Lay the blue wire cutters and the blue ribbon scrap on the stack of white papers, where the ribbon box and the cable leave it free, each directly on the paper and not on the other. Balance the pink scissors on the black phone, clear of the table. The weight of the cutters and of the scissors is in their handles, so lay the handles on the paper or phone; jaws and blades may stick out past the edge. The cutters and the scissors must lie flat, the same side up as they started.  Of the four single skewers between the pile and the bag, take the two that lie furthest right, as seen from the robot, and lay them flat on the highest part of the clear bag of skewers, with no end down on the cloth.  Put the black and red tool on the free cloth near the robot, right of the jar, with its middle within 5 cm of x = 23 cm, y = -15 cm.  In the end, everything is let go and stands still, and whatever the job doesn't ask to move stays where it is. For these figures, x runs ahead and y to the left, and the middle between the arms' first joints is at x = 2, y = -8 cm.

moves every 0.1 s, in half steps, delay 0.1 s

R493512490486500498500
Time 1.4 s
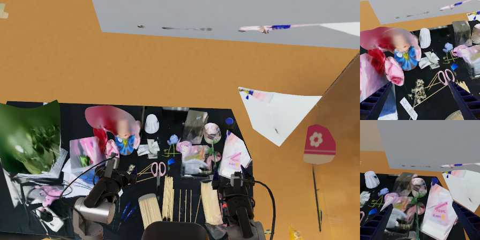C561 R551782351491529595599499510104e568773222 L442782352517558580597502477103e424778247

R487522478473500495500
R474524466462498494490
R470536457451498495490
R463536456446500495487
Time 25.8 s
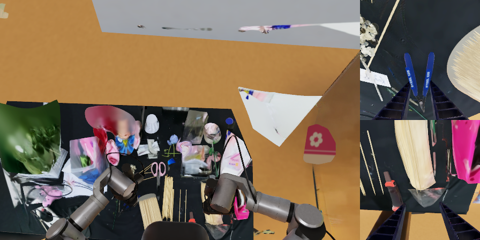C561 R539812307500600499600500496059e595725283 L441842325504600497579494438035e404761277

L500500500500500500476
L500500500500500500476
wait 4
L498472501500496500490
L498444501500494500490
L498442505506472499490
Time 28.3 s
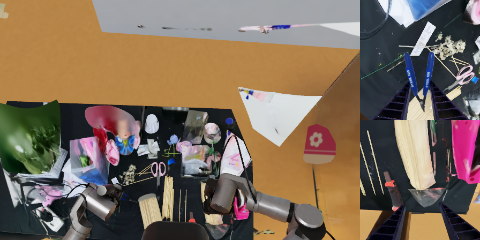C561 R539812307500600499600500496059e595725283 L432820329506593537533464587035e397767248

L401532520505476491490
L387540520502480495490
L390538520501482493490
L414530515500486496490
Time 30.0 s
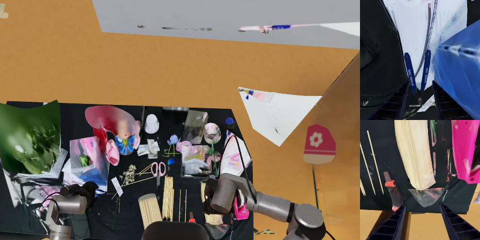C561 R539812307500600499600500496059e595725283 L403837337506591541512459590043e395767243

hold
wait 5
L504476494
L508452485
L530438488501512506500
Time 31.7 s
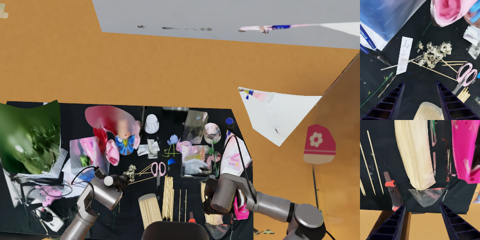C561 R539812307500600499600500496059e595725283 L443823344502592539579475556063e404766266

L597518553500548522508
L594524556498548523511
L589526563500546522508
L587528560499544521510
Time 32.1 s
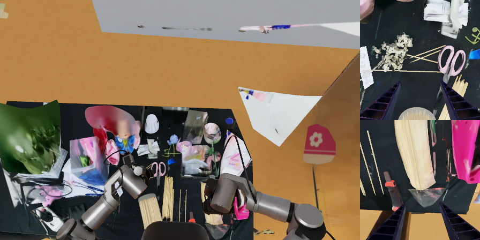C561 R539812307500600499600500496059e595725283 L463828356501593538596489524077e419762282

L579530557499542521507
L561522543499532516507
L539514530499520512500
L516508514498508505500
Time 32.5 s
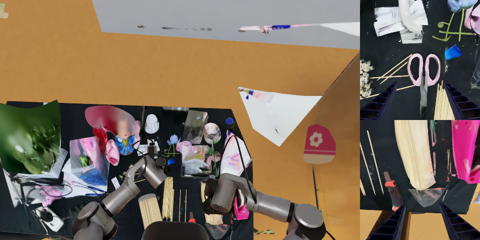C561 R539812307500600499600500496059e595725283 L474832364499593537600500504085e430758291

L506502504
hold
hold
hold
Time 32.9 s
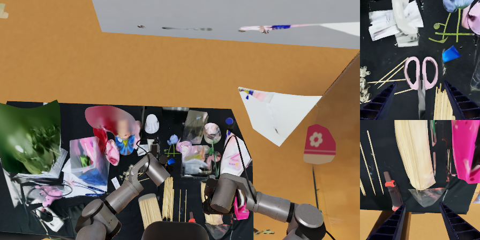C561 R539812307500600499600500496059e595725283 L474833364499593537600500504085e434757292

L503516505
L503530514500498500500
L501538511
L498538510
L498532505
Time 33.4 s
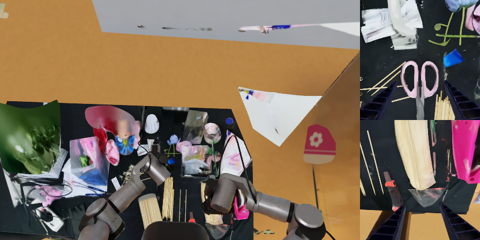C561 R539812307500600499600500496059e595725283 L474840366499593537600499505085e437757293

L497522504
L499510503500500500466
L500504500500500500466e496494506
L503500501500500500476
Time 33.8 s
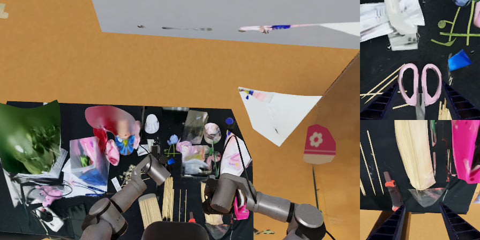C561 R539812307500600499600500496059e595725283 L474842367499593537600499505076e439756293

L498500501501500502476
L500500500501500502476
hold
hold
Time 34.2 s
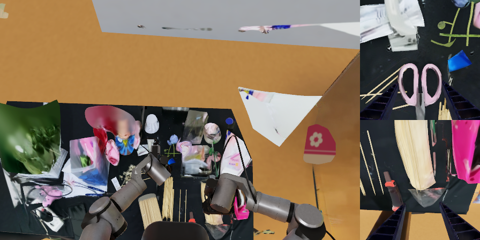C561 R539812307500600499600500496059e595725283 L474842367498593537600500505076e438755294

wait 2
L500472500
L499444503
L503414510
L504398509
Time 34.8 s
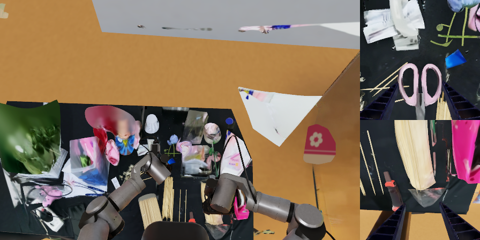C561 R539812307500600499600500496059e595725283 L473833366497593536600501505076e433755294

L476412487503498496490
L445436460503494496490
L418474433500492500490
L419490426502492499490
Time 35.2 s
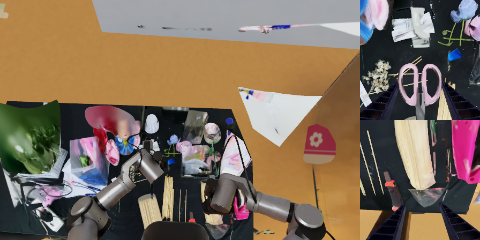C561 R539812307500600499600500496059e595725283 L464819360497593537600500509076e419755291

L409498420500490500490
L408496420500492500490
L409496422500492500490
L409498422500490500490
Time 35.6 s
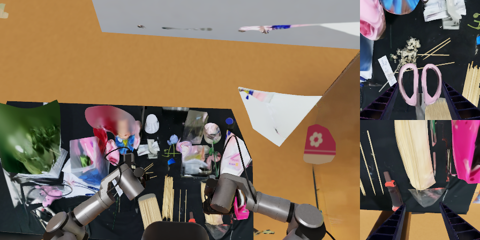C561 R539812307500600499600500496059e595725283 L444819344494593537599500516076e401757278

L409500424499490498490
L408504425499490498490
L407508428502490499490
L408514429500490500490
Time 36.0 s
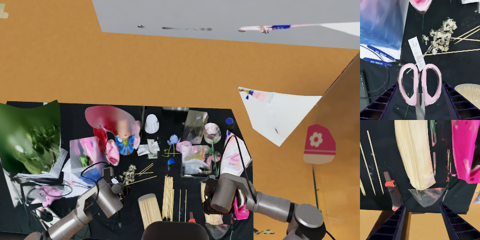C561 R539812307500600499600500496059e595725283 L423820327491593536597500524076e383751259

L407520432500490500490
L407522437500490500490
L407528437499490503490
L406532439499490503490
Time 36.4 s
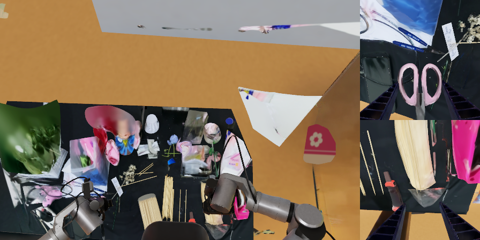C561 R539812307500600499600500496059e595725283 L406824315489593536595500530076e375743244

L407536441500490500490
L403536443498490501490
L424526455499492503490
L446518466499494503490
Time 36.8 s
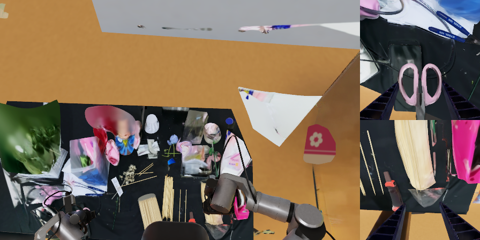C561 R539812307500600499600500496059e595725283 L389831304487593534593500536076e371735232

L473508486
L488502497
Le504506494
Le504506494
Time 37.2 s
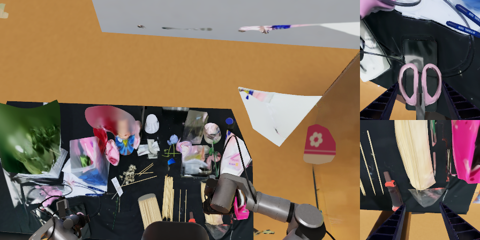C561 R539812307500600499600500496059e595725283 L386832303486593534593501537076e371733230

hold
hold
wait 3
L497518508
L494536516
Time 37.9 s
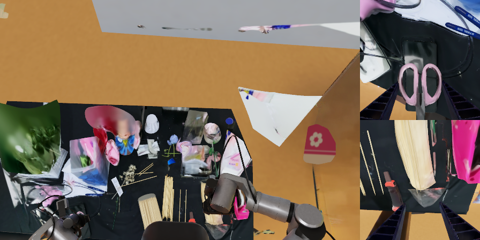C561 R539812307500600499600500496059e595725283 L386834303486593534593500537076e372736230

L497536517
L496528511
L500514504502500499514
L501504502502500499512
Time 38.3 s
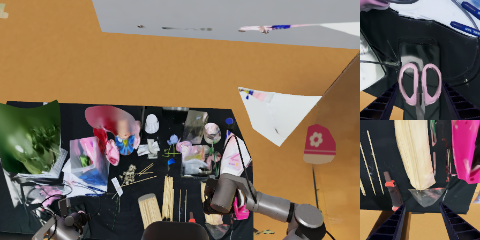C561 R539812307500600499600500496059e595725283 L385839305486593534593500537077e373739231

L501500502500502500509
hold
hold
hold
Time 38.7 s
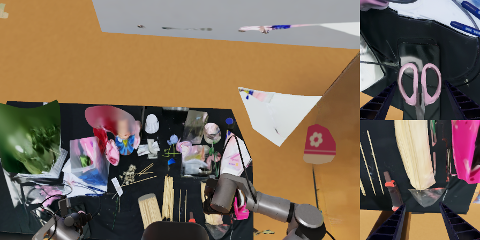C561 R539812307500600499600500496059e595725283 L385839305486593535593500537086e373738231

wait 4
L501472502
L501444502
L530436521502508499500
L562442536503518496500
L590462556504526494489
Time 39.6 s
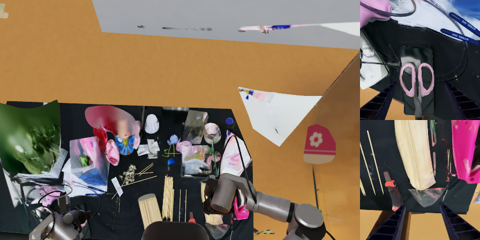C561 R539812307500600499600500496059e595725283 L391828309489593535595499531086e371735235

L600482563504530494489
L608490565505530493488
L605490564505530493493e528556553
L603494565505530493490e535558554
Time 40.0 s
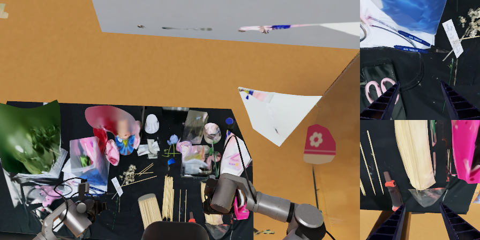C561 R539812307500600499600500496059e595725283 L411825322501592539599495509071e374742246

L603496565508528494493
L601500566509528496491
L601502566509530496494
L600506569511530495493
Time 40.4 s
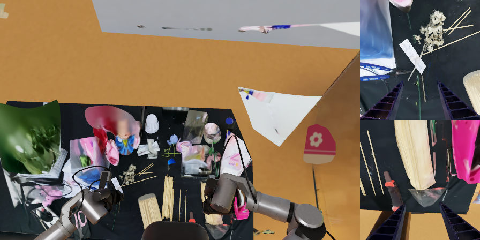C561 R539812307500600499600500496059e595725283 L432825335513589543599491487059e382751257

L600510569511530495495
L598514568512530497493
L596514569513528496500
L595518567513528496494
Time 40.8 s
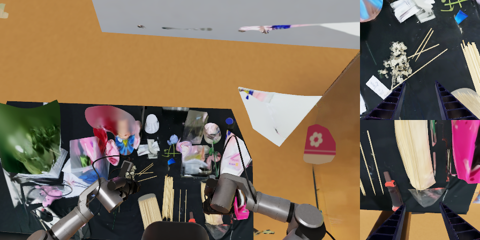C561 R539812307500600499600500496059e595725283 L453827349527585546593490464051e393757269

L593518568514528497500
L596516569516528497494e574520546
L596516569517526498500e577516545
L592518566516524497494
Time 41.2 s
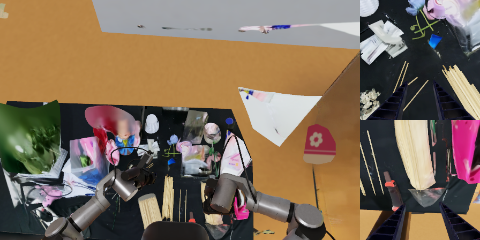C561 R539812307500600499600500496059e595725283 L473831363538578549583494445044e407760280

L590516565519524497500
L564516549513516500500
L544512532509512500500
L520506517504506500500
